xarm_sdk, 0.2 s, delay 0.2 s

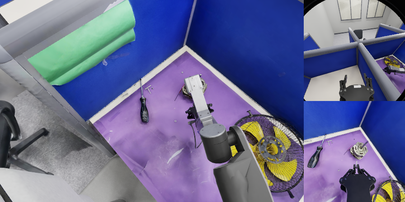R 502 1 90, 53 40 -75, 77 -59 23, 5. L 470 444 530, 77 -27 -58, -34 -94 -3, 70. Camera 189 -52 748, 31 26 -92, 66 -76 1
right.set_servo_cartesian([502.3, 0.6, 90.4, 162.8, -38.1, 63.6])
right.set_gripper_position(66)
left.set_servo_cartesian([470.3, 443.8, 530.0, -177.3, -54.7, -22.3])
left.set_gripper_position(850)

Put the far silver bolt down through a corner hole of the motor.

right.set_servo_cartesian([532.2, -6.1, 98.9, 154.7, -33.1, 79.8])
right.set_gripper_position(0)
